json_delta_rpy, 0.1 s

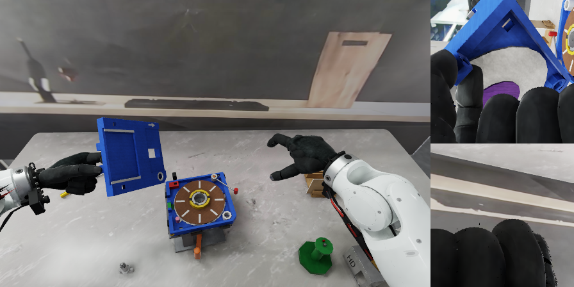R 493 -180 245, 13 70 -70, -98 1 -17, 75, tips -29 -103 192, -13 -202 205, 2 -129 114, 45 -151 89, 21 -128 75. L 421 239 313, -18 -88 44, 66 -44 -60, 7, tips -14 153 199, -16 158 187, -16 130 115, -2 131 104, 11 127 98. Camera 86 -10 711, 72 0 -70, 1 -100 1

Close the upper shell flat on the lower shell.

{"right": {"position": {"x": -1.5, "y": 26.7, "z": 5.7}, "rotation": {"roll": 3.5, "pitch": 1.0, "yaw": 3.8}, "grip": 0.79}, "left": {"position": {"x": 3.0, "y": -12.7, "z": 1.7}, "rotation": {"roll": -5.2, "pitch": 4.8, "yaw": -0.5}, "grip": 0.00}}
